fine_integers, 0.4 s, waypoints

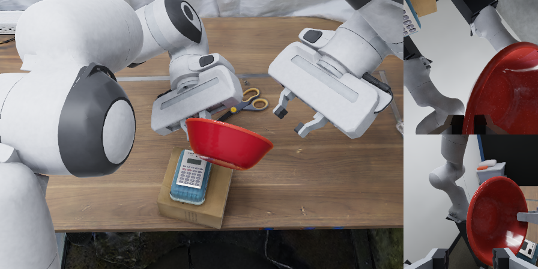R 367 -116 364, -53 66 -53, 84 48 -25, 41. L 398 41 276, -99 -7 -8, 1 -82 57, 8. Camera 25 43 876, 53 -1 -85, -3 -100 0
36675,-11562,36370,-12080,-17739,-3452,4144,39779,4146,27597,19487,-5394,-17635,846

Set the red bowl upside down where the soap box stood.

36472,-10923,36961,-11664,-17473,-3668,4154,39950,3897,27731,19427,-5101,-18120,0
